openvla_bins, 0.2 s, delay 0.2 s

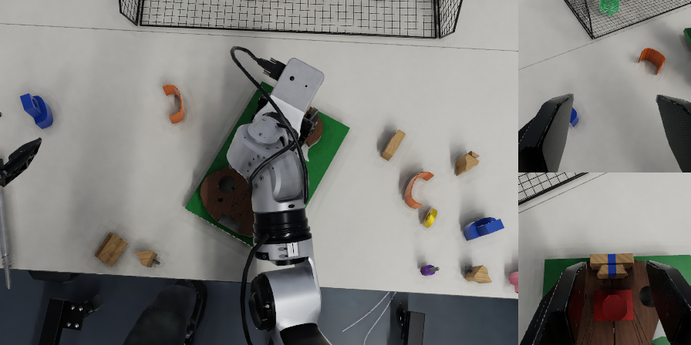R 56 -99 791, 35 -43 83, 86 49 -11, 44. L -304 -51 680, 45 -60 66, 85 52 -11, 59. Camera 823, 0 -23 -97

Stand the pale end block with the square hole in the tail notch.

132 129 124 122 134 113 100 128 128 128 128 128 128 187
